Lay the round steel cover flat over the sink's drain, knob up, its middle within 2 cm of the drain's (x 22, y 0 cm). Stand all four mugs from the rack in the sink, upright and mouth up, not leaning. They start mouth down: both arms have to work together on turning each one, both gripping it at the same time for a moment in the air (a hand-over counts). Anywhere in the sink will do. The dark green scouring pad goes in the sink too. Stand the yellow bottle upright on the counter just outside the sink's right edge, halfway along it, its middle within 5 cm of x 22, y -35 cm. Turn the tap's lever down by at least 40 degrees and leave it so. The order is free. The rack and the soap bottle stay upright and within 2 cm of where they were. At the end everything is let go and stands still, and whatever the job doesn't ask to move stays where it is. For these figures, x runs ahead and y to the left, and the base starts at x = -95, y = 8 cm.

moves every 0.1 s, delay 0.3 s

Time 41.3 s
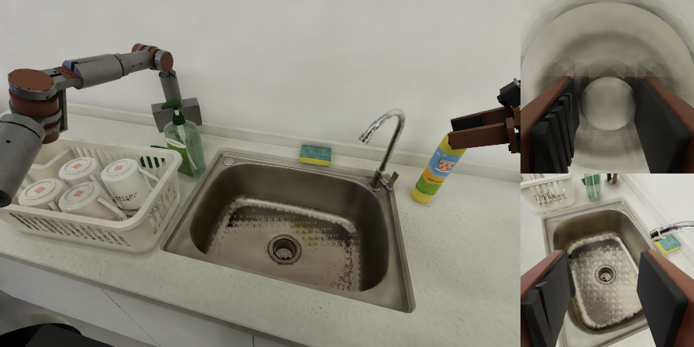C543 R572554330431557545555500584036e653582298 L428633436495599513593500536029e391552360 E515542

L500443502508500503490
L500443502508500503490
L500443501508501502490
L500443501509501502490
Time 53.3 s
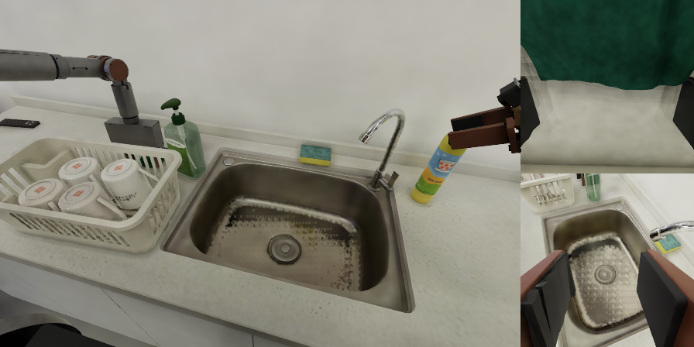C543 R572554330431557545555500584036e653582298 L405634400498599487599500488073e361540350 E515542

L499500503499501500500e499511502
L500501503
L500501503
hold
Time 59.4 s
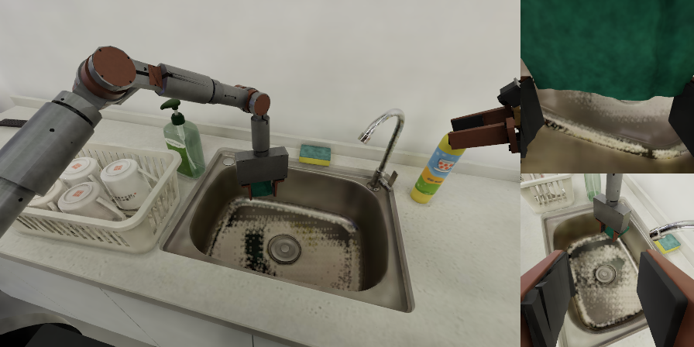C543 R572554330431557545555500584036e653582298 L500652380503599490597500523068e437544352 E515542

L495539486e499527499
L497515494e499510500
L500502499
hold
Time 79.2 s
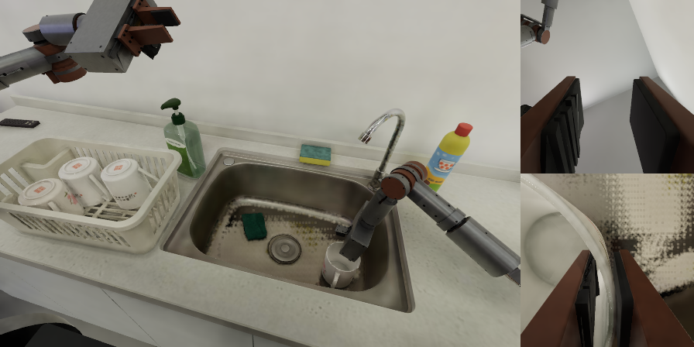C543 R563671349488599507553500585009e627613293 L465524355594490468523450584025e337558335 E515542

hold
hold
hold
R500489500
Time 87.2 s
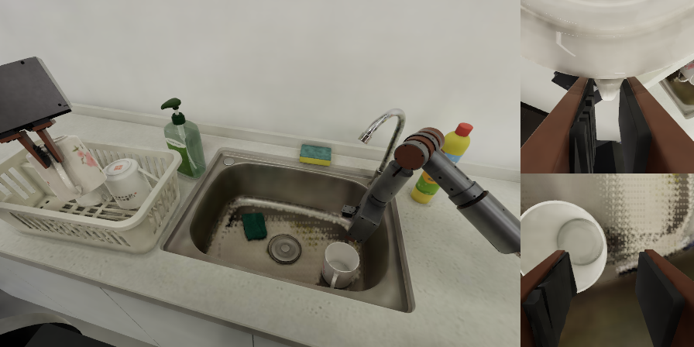C543 R562649349488599507552500585035e627604299 L412572331533591475581486557012e329549325 E515542

L567452510481501468490e517506519
L561451524481496470490e517509518
L554455536482492472490e516512517
L545463546483489476490e515514515
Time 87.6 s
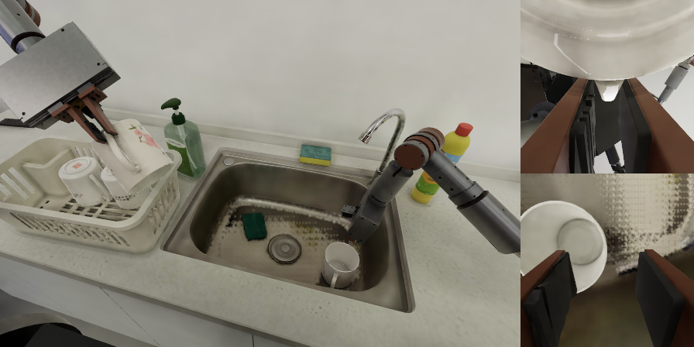C543 R562649349488599507552500585035e627604299 L443554330566556450574460554012e335550332 E515542

L536472551484487480490e513514512
L529481552486487484490e511513510
L521490546488488489490e509512508
L514496536491491493490e506509505
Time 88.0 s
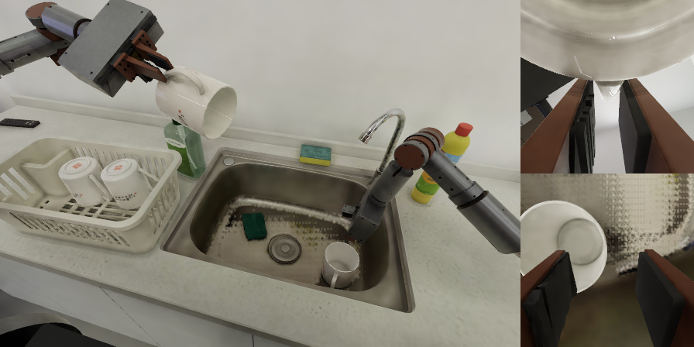C543 R562649349488599507552500585035e627604299 L465535347587511453546451574012e342554339 E515542

L507498521495495496490e504505503
L502500508e501502501
L500500501
hold
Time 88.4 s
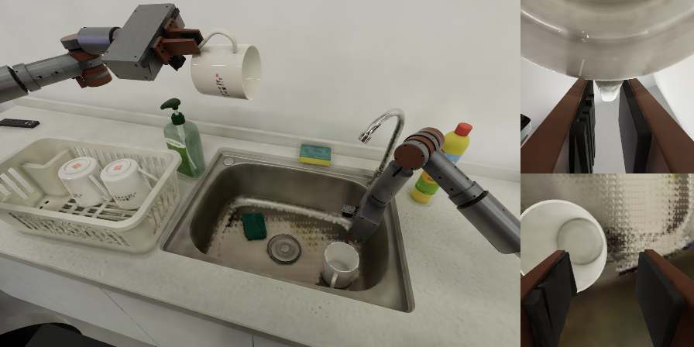C543 R562649349488599507552500585035e627604299 L473532365594491467526458587012e345559342 E515542

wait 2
R494498501501501502500e498501500
R476490506503504508500e492504500
R454479511506507515500e484507500
R434465514507510522500e477510500
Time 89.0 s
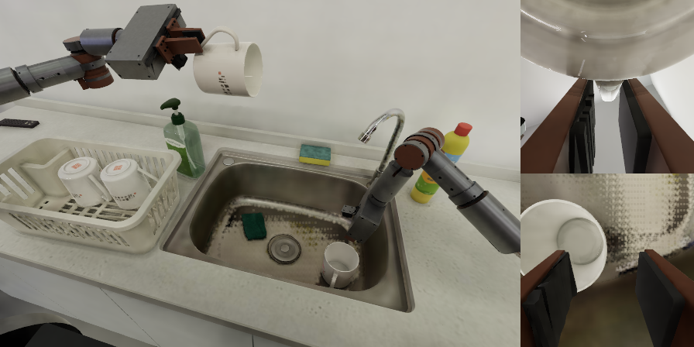C543 R562649349488599508553500585035e626605299 L473532366594490468525458587012e345559342 E515542

R422450516507514529500e470512498
R418434516506516535500e467514496
R423420514504517539500e464515494
R433407513501518542500e462514493
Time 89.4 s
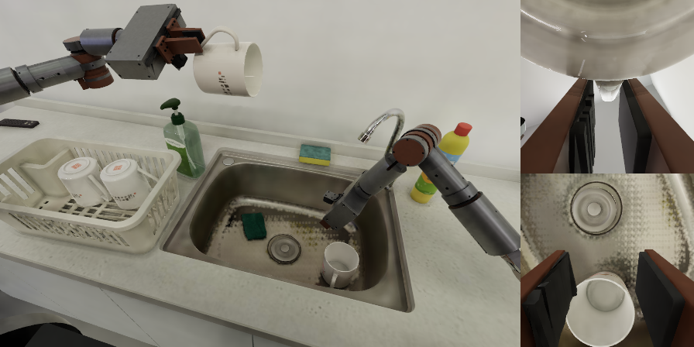C543 R540637355464591519563509577035e619608298 L473532366594490468525458587012e345559342 E515542

R448400512498517544500e462512492
R466399511496516544500e463511491
R484404511494514542500e466509490
R498415509494511537500e470506491
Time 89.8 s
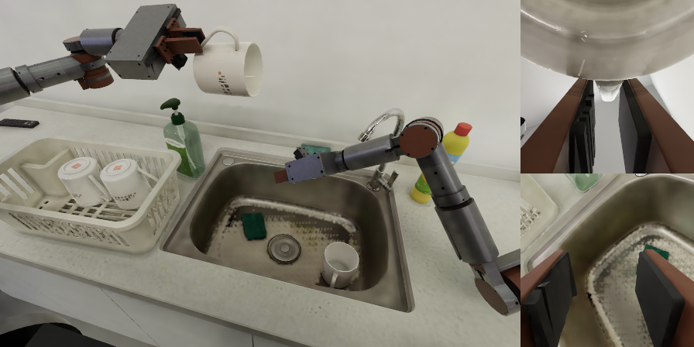C543 R509601361426556537566547559035e604613296 L473532366594490468525458587012e345559342 E515542

R507431507495509531500e475505492
R510450505496506524500e481504493
R508473503497503514500e489502496
R503491501499501505500e496500499
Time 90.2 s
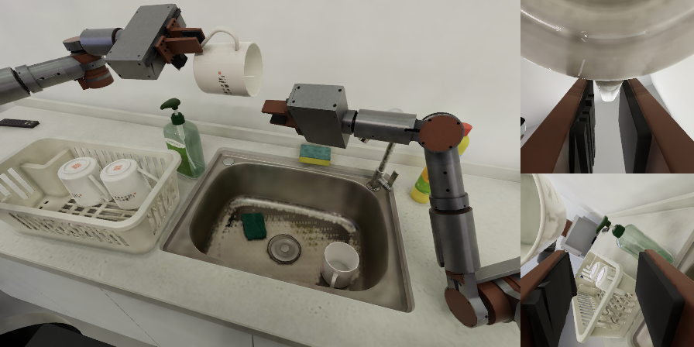C543 R503562365414512551536584542035e591617292 L473532366594490468525458587012e345559342 E515542

R501498500
hold
hold
hold
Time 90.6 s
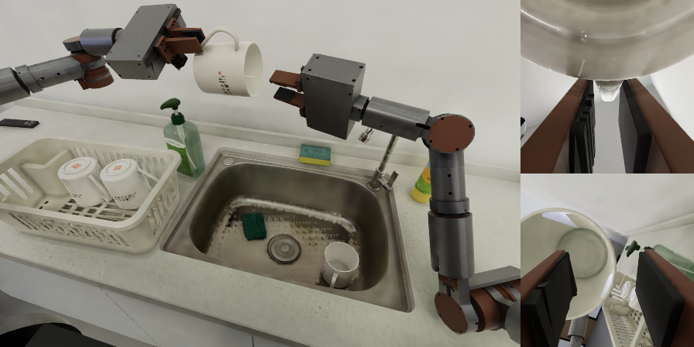C543 R506551367416498554522590537035e586617290 L473532366594490468525458587012e345559342 E515542

R486502507499500499500e491495501
R461507517499501498500e475489500
R454507515e472489498
R475503504e486495498
R495500500
hold
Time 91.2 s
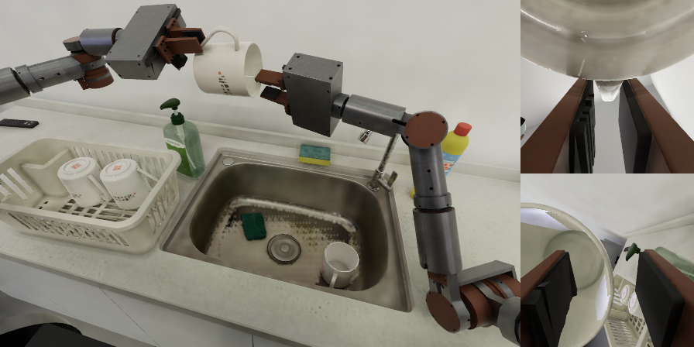C543 R496553371416500555523590536035e582615290 L473532366594490468525458587012e345559342 E515542

hold
hold
R500500500500501500465
R500500500500501500465
R499500499500500500485
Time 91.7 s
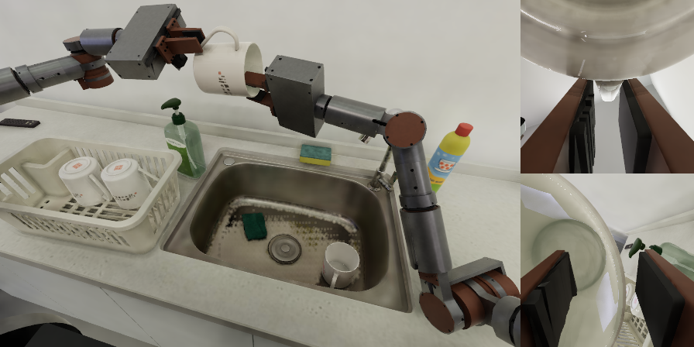C543 R492554371416500554523590536035e578614290 L473532366594490468525458587012e345559342 E515542

R500499500501500499493
R500500500501500499493
R500500500500500500493
hold
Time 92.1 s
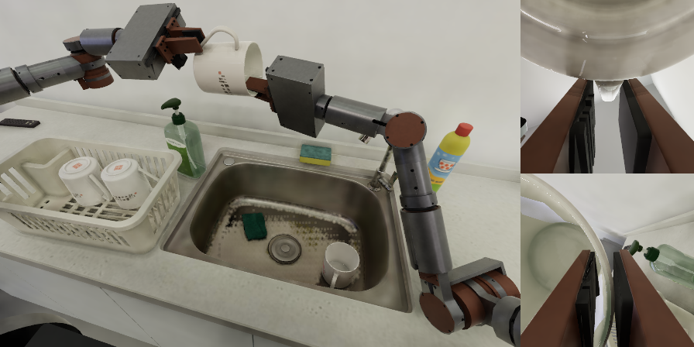C543 R492554372417501555524590535008e579614290 L473532366594490468525457587012e345559342 E515542

hold
hold
hold
L500500500500500500517
L500500500500500500517
L500500500501500499507
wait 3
L495492501
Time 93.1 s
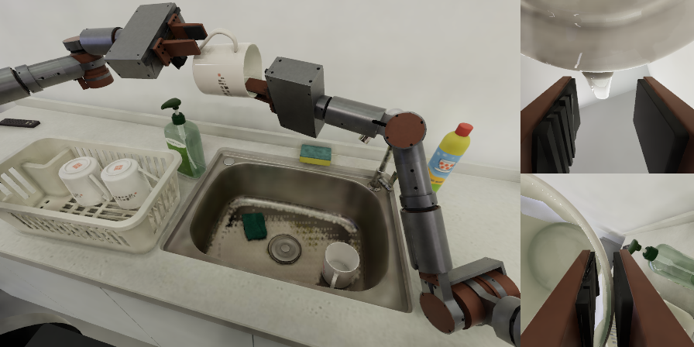C543 R492555371417501555525590536008e579614290 L473531366594490468525458587029e345559342 E515542

L490484502
L489481503
L489482503
L494490502
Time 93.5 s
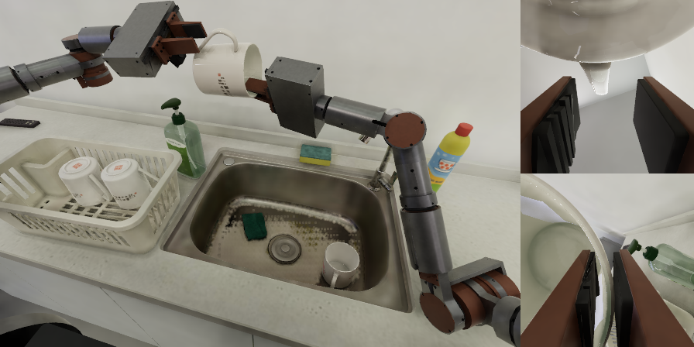C543 R492555371417501555525590536008e579614290 L472530366594489468525458587029e345559342 E515542

L498497501
hold
hold
R496508498501499496493e502501500
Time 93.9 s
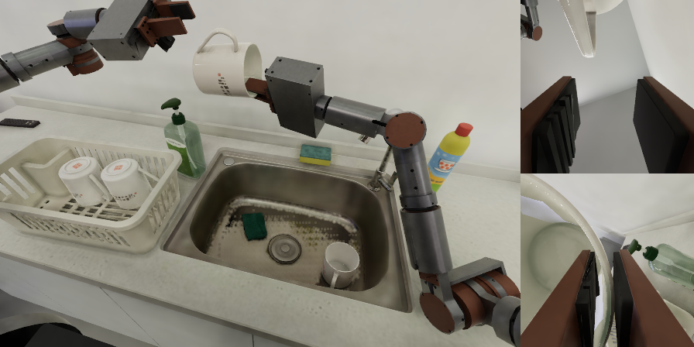C543 R492555371417501555525590536008e579614290 L468524367594489468525458587029e344557341 E515542

R488533493502496487493e510502502
R483567486504493475493e521503504
R487599481505489464493e530504506
R502624478504486456493e537502507
R524639477503485452493e542500507
